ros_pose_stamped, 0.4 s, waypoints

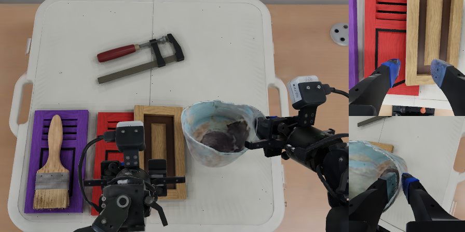R 362 -170 167, 56 46 -69, 25 -89 -39, 6. L 300 38 86, 47 1 -88, 4 -100 0, 38. Camera 130 -31 832, 34 0 -94, 1 -100 0
right_pose: {position: {x: 0.3616, y: -0.1701, z: 0.1666}, orientation: {x: -0.917, y: -0.058, z: -0.319, w: 0.231}}
right_gripper: {position: 0.0056}
left_pose: {position: {x: 0.3001, y: 0.0376, z: 0.0859}, orientation: {x: -0.970, y: -0.018, z: -0.244, w: 0.002}}
left_gripper: {position: 0.0381}

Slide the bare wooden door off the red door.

right_pose: {position: {x: 0.3616, y: -0.1700, z: 0.1667}, orientation: {x: -0.918, y: -0.059, z: -0.318, w: 0.231}}
right_gripper: {position: 0.0000}
left_pose: {position: {x: 0.2990, y: 0.0398, z: 0.0332}, orientation: {x: -0.969, y: -0.019, z: -0.245, w: 0.004}}
left_gripper: {position: 0.0371}
